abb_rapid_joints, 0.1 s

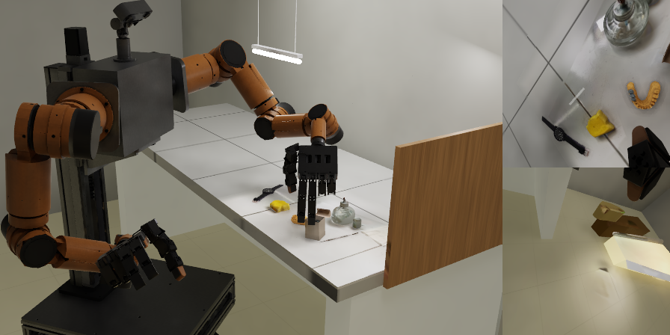R joints 85 -99 55 69 -104 -126 -44, 335 -547 119, 77 0 -64, 1 100 0, 150, tips -94 -46 167, -184 -207 115, -160 -231 111, -37 -90 42, -19 -109 35. L joints -127 -82 -96 67 -62 -71 -116, 492 108 100, -30 30 -91, 74 -53 -42, 134, tips -95 53 164, -168 195 130, -144 218 127, -37 91 43, -18 109 36. Camera 949 -1612 854, -33 88 -34, 94 35 0
T_ROB_R: MoveAbsJ [85.1,-98.7,55.3,69.2,-104.0,-125.9,-44.0], vmax, fine, tool0;
T_ROB_R: g_MoveTo 150.0;
T_ROB_R: Set_thumb [-94.1,-45.6,167.2];
T_ROB_R: Set_index [-184.1,-206.9,115.4];
T_ROB_R: Set_middle [-160.2,-230.6,111.3];
T_ROB_R: Set_ring [-37.5,-90.5,42.3];
T_ROB_R: Set_little [-19.2,-109.1,34.5];
T_ROB_L: MoveAbsJ [-126.8,-81.9,-96.4,67.2,-62.1,-71.1,-116.1], vmax, fine, tool0;
T_ROB_L: g_MoveTo 134.2;
T_ROB_L: Set_thumb [-95.1,52.9,163.7];
T_ROB_L: Set_index [-168.0,195.0,130.1];
T_ROB_L: Set_middle [-143.8,217.7,127.1];
T_ROB_L: Set_ring [-36.9,90.6,43.2];
T_ROB_L: Set_little [-18.1,109.0,35.7];

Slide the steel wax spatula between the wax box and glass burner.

T_ROB_R: Set_index [-183.6,-206.5,116.1];
T_ROB_R: Set_middle [-160.0,-230.5,111.6];
T_ROB_R: Set_ring [-37.8,-90.7,41.6];
T_ROB_R: Set_little [-19.3,-109.2,34.3];
T_ROB_L: MoveAbsJ [-128.9,-82.1,-95.6,65.3,-58.4,-70.8,-119.3], vmax, fine, tool0;
T_ROB_L: g_MoveTo 135.6;
T_ROB_L: Set_ring [-37.3,90.8,42.4];
T_ROB_L: Set_little [-18.2,109.0,35.5];
